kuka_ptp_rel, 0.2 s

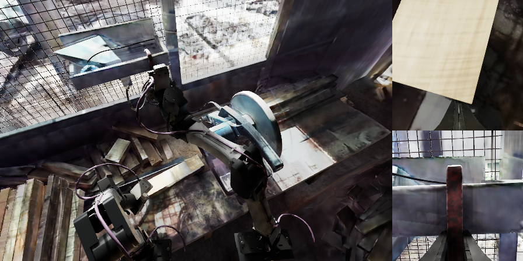R joints 43 120 113 26 22 -7, 497 145 472, 90 32 31, 34 -94 -1, 12. L joints 33 78 26 -33 35 76, 204 246 27, 36 -45 -82, -72 -69 6, 0. Camera -106 30 875, 62 -3 -78, -7 -100 -2

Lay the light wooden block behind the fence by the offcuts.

R: PTP_REL {A1 0.04, A2 0.02, A3 0.20, A4 -0.24, A5 0.11, A6 0.08}
R: GRIP(0.0)
L: PTP_REL {A1 0.11, A2 -0.13, A3 -0.02, A4 -0.06, A5 0.19, A6 -0.06}
